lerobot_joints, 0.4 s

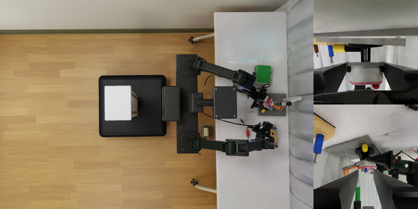R joints 0 122 70 -12 -41 -51, 448 -128 121, 34 65 -68, -89 46 0, 27. L joints -24 155 64 82 5 1, 507 16 56, 87 -47 -14, 47 88 1, 68. Camera -266 -50 1983, 2 2 -100, 100 1 2
{"right_j1.pos": 0.5, "right_j2.pos": 122.1, "right_j3.pos": 70.4, "right_j4.pos": -11.7, "right_j5.pos": -41.3, "right_j6.pos": -51.1, "right_grip.pos": 32, "left_j1.pos": -24.4, "left_j2.pos": 154.6, "left_j3.pos": 64.2, "left_j4.pos": 81.7, "left_j5.pos": 5.2, "left_j6.pos": 0.7, "left_grip.pos": 81}

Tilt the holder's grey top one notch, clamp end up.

{"right_j1.pos": 0.9, "right_j2.pos": 121.5, "right_j3.pos": 70.0, "right_j4.pos": -12.6, "right_j5.pos": -40.2, "right_j6.pos": -47.7, "right_grip.pos": 31, "left_j1.pos": -24.4, "left_j2.pos": 154.9, "left_j3.pos": 65.5, "left_j4.pos": 80.6, "left_j5.pos": 5.4, "left_j6.pos": 0.8, "left_grip.pos": 59}
